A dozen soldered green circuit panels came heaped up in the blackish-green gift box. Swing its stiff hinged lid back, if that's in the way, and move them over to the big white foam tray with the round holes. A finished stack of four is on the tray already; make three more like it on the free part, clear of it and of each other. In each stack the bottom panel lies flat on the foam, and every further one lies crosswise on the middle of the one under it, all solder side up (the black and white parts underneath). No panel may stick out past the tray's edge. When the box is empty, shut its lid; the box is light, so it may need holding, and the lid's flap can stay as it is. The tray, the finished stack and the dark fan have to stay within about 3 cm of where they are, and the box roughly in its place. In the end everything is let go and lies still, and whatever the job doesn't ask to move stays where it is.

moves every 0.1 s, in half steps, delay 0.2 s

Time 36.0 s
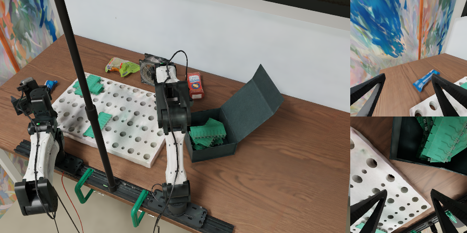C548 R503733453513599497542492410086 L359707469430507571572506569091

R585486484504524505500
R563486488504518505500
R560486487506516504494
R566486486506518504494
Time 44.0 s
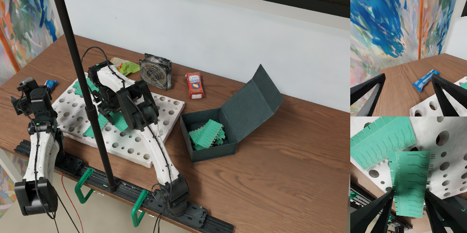C548 R446735456510599499572493569059 L359707469430507571572506569091

R415486512503454516490
R417492513503456516490
R423506515503464516490
R429512514505472515490
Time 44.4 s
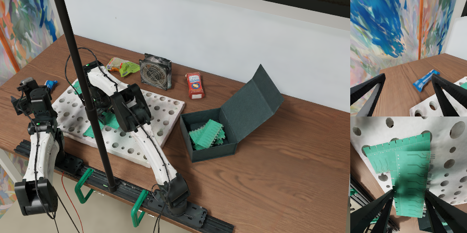C548 R438736458510600500554495584059 L359707469430507571572506569091

R436512511505480515490
R443506510505486515490
R446500513506490517490
R449498513506492517490
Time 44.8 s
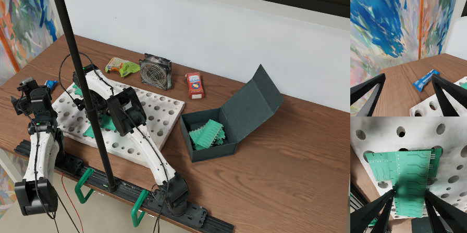C548 R433741459510599499544496590059 L359707469430507571572506569091

R450496511506494517490
R450496511506494517490
R452494510506494517490
R452494510506496517490
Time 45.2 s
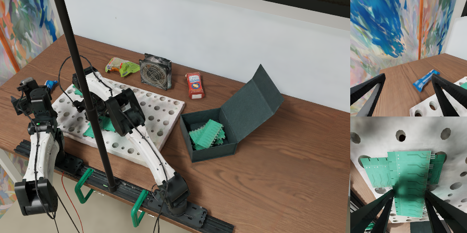C548 R432745460510599499543496590059 L359707469430507571572506569091

R452490510506496517490
R452490507506496517490
R456488506505496515490
R457488503505496515490
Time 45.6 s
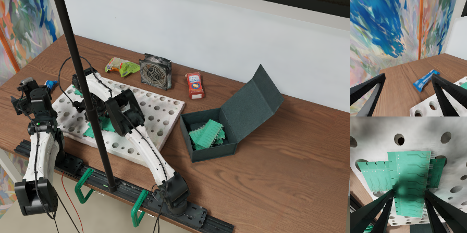C548 R431746461510600500542496590059 L359707469430507571572506569091

R459488502504496513490
R459488502504496513490
R464488499503496512490
R475486499503498510490
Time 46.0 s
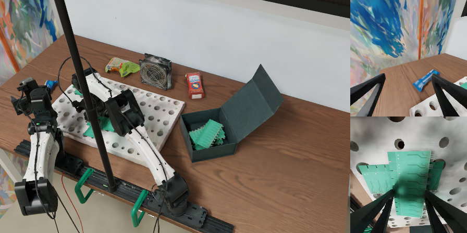C548 R429746462508600501542496591059 L359707469430507571572506569091

R487490502501498506490
R495492504
R500494504
R504500500
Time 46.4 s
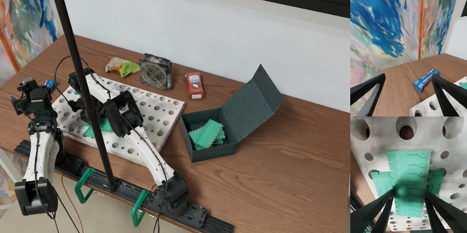C548 R425745461503600502541497591059 L359707469430507571572506569091

R506502499
R506502499
R504502498
R504502498
R504502498
hold
R504502498
hold
